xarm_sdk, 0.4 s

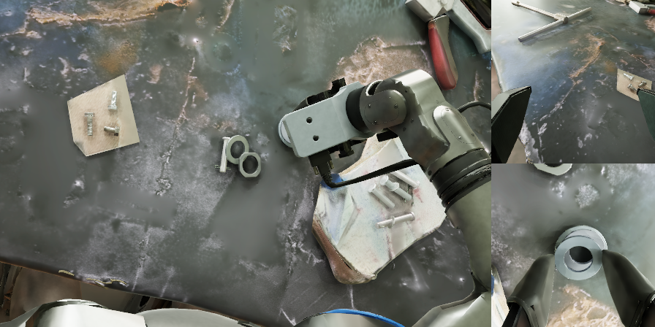R 291 -70 23, -14 16 -98, 77 64 -1, 36. L 162 341 136, 83 -48 -28, -49 -87 4, 82. Camera 72 245 705, 21 -34 -92, 27 -88 39
right.set_servo_cartesian([291.1, -70.3, 22.8, -179.7, -12.3, 129.4])
right.set_gripper_position(378)
left.set_servo_cartesian([161.9, 340.9, 135.8, 171.8, -73.6, -21.8])
left.set_gripper_position(848)

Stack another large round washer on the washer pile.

right.set_servo_cartesian([291.6, -66.5, 24.6, -180.2, -13.6, 129.5])
right.set_gripper_position(0)
left.set_servo_cartesian([161.9, 340.8, 135.8, 171.8, -73.7, -21.8])
left.set_gripper_position(850)
